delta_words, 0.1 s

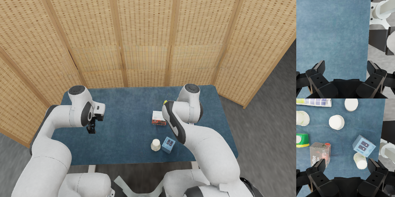R 173 913 469, -8 100 1, 0 1 -100, 85. L -312 882 419, -1 100 -4, 1 -4 -100, 85. Camera 1185, 0 82 57, 100 0 0

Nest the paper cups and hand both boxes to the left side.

R left 17 down 72 away 63 tipnear 1 cw 3 tipleft 7
